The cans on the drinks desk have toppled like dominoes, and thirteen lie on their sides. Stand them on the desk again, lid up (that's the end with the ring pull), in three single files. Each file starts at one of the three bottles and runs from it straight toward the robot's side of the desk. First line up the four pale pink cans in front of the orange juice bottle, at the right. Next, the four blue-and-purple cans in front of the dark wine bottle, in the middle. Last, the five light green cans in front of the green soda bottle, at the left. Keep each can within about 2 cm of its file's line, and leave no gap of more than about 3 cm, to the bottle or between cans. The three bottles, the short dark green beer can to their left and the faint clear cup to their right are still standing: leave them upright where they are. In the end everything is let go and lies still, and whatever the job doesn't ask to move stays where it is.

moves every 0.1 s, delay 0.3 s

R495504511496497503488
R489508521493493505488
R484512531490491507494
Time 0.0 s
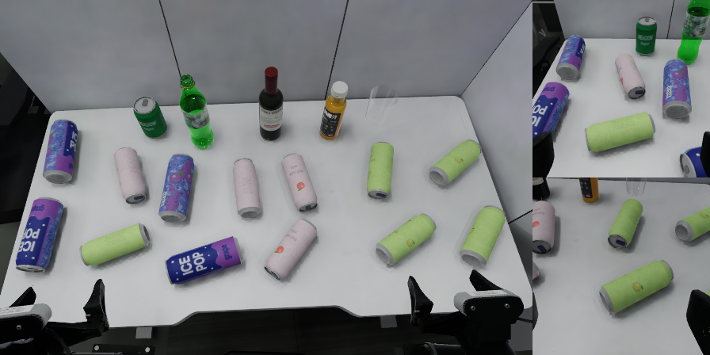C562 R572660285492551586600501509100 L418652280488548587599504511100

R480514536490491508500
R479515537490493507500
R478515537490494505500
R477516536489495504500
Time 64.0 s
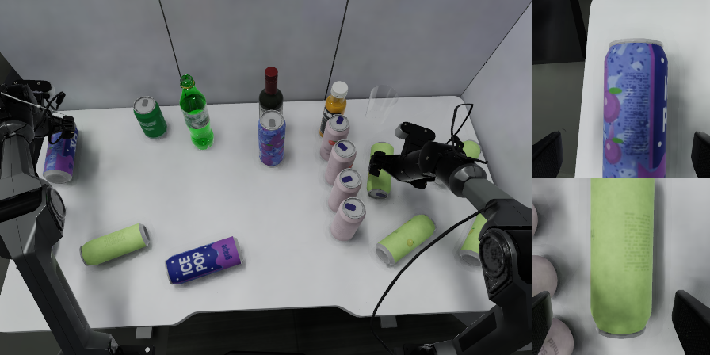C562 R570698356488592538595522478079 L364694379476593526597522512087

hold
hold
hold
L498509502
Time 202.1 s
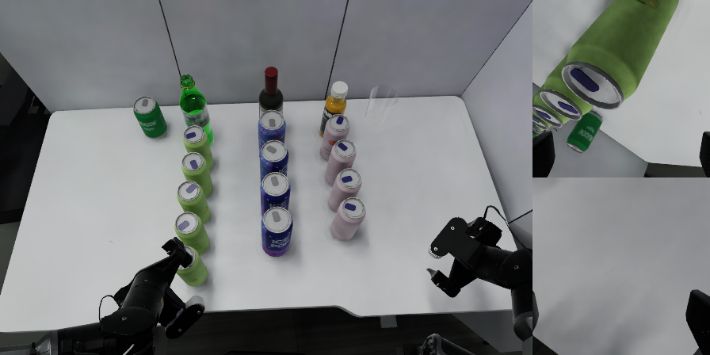C562 R589684304494590543564470571099 L444677298484574565432540438099

L479502506499476490500
L480504504499476489500
L489501503500484491500
L491502502500486492500
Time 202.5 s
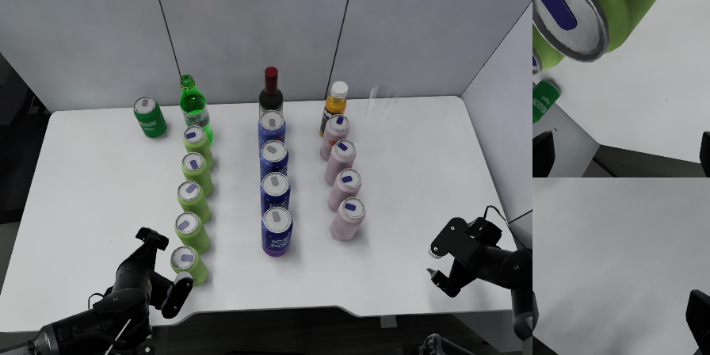C562 R589684304494590543564470571099 L435678300473576559452543423099

L492503502500486493500
L491504502500485493500
L493505501500487493500
L496504501500490494500
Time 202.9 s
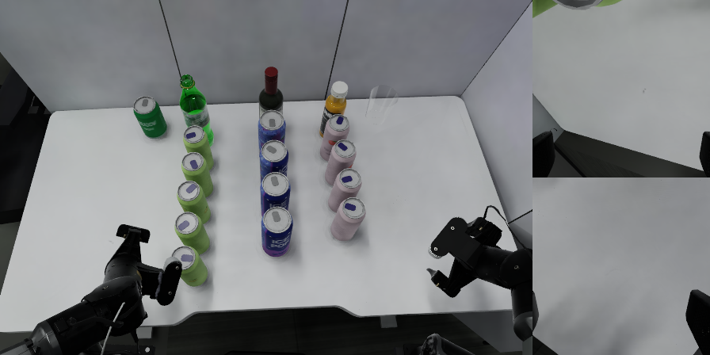C562 R589684304494590543564470571099 L428680300466578552472544415099

L497504502500492495500
L497504501500492495500
L497504501500492495500
L497505501500492496500
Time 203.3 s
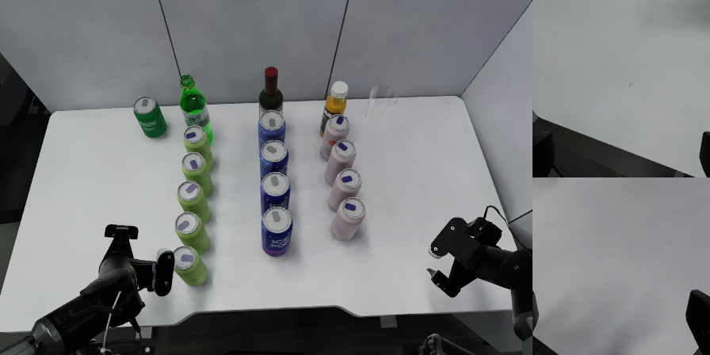C562 R589684304494590543564470571099 L424681300462580546488545411099

L499504501500495497500
L501502501500497497500
L502501501
L503501501
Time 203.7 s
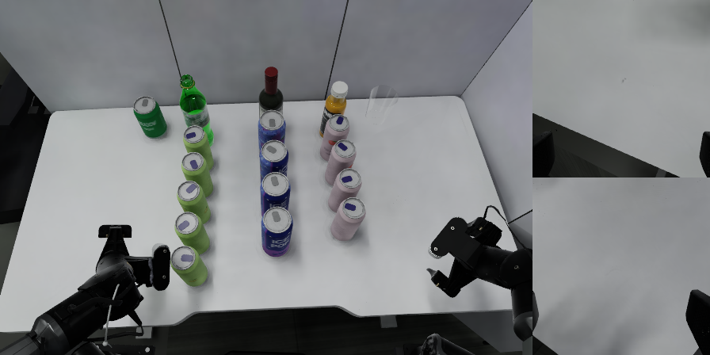C562 R589684304494590543564470571099 L422683300461582542497545411099

L504500502
L504500502
L503500502
L502499501
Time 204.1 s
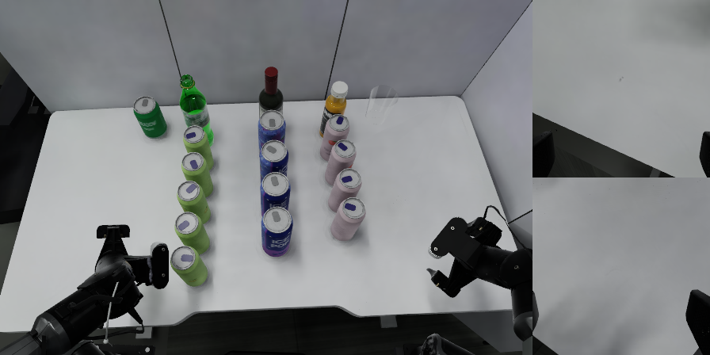C562 R589684304494590543564470571099 L422683299461582542498545411099

L502499501
L501499501
L501499501
L501499501
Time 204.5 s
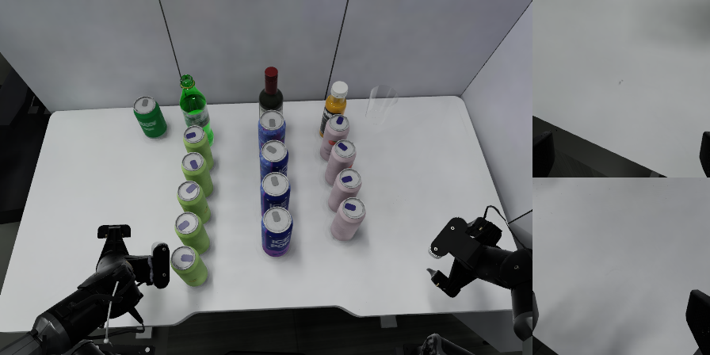C562 R589684304494590543564470571099 L422683299462582542499545411099

L501499501
hold
hold
hold
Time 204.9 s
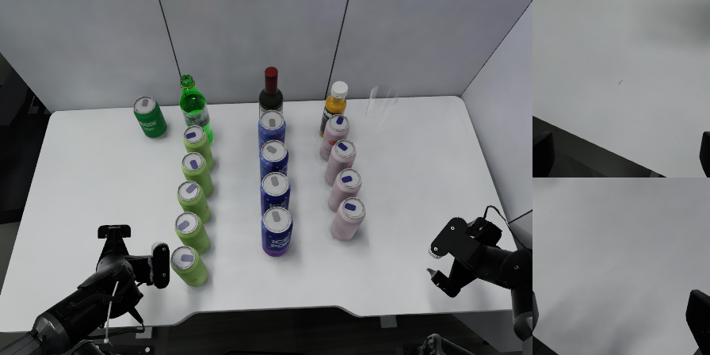C562 R589684304494590543564470571099 L422683299462582542499545411099

hold
hold
hold
hold
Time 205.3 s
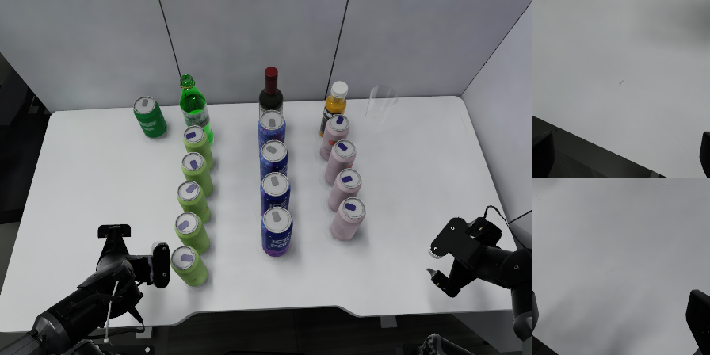C562 R589684304494590543564470571099 L422683300462582542499545411099

hold
hold
hold
hold
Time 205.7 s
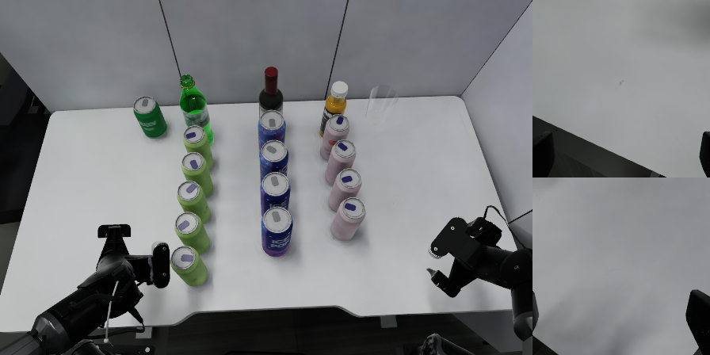C562 R589684304494590543564470571099 L422683300462582542499545411099

done
